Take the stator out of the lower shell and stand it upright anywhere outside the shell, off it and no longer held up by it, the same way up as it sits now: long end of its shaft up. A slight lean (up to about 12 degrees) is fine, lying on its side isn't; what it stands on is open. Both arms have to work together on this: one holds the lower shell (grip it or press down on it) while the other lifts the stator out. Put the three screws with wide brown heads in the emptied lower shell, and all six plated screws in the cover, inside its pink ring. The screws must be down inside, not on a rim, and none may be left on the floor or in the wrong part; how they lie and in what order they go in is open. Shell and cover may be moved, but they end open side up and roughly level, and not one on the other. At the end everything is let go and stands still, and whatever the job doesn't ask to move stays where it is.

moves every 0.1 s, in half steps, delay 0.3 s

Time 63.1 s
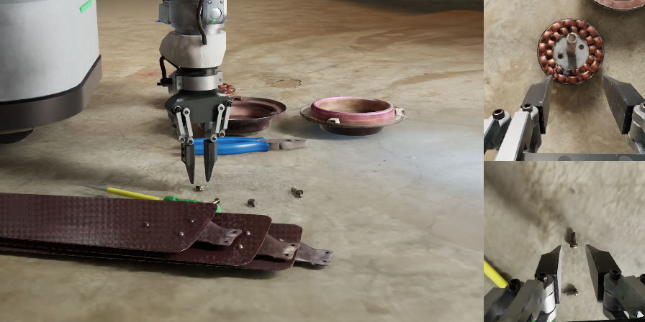C517 R483586510500600500590500544023e491421512 L467543652532590472435500424045e428423746

R500512500
R504510504500500500495
R504510502500500500495
R502506502500500500494
hold
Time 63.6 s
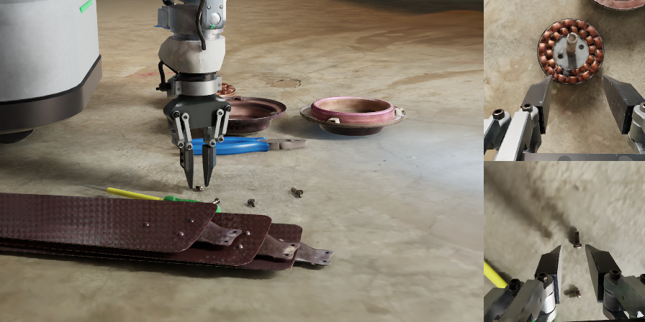C517 R482588509500600500589500545023e491422512 L467543652532590472435500424045e428423746

R500502502500500500495
hold
R500502504500500500484
R502500502500500500485
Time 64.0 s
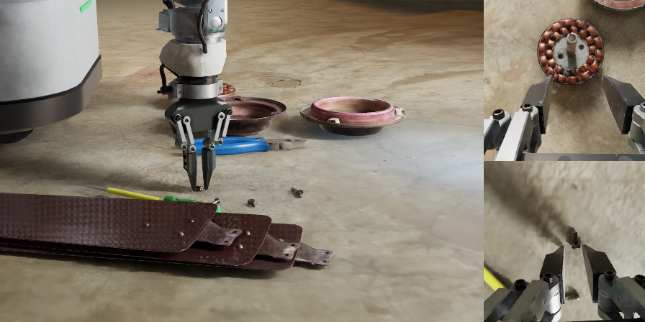C517 R483589509500600500589500545017e491423512 L467543652532590472435500424045e428423746

R500500502500500500492
R500500500500500500494
R500500500500500500494
R500500500500500500494
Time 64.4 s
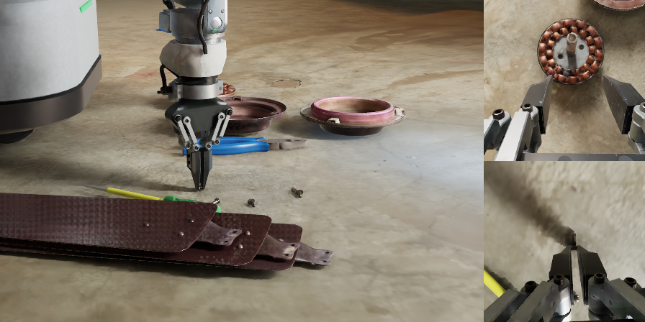C517 R483589510500600500589500545007e491423512 L467543652532590472435500424045e428423746

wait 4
R504476506500506500494
R508452512500510500494
R523442534500512500494
R533442553500514500494
R539452565502514500494e502454494
R539462563502512500494e500466496
